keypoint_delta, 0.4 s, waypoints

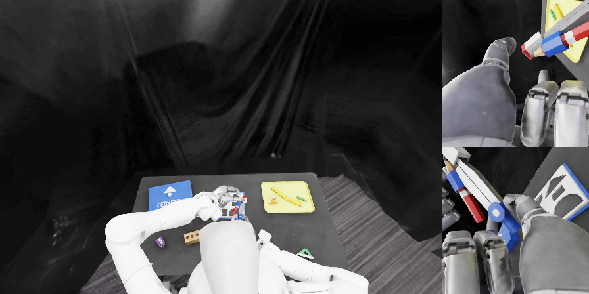R 66 1047 453, -4 -9 100, 95 30 6, 21, tips -43 -82 197, -42 -110 197, -22 -77 99, -3 -78 93, 16 -85 82. L 64 965 510, 90 43 -6, -22 57 79, 55, tips -56 60 200, -55 126 199, -28 75 100, -8 77 94, 9 86 86. Camera 1231, -2 75 66, 100 3 0

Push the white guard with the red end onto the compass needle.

R515500507521491500482475498t500500500i500500500 L472498499526466475510420507t500500500i500499500r500500500
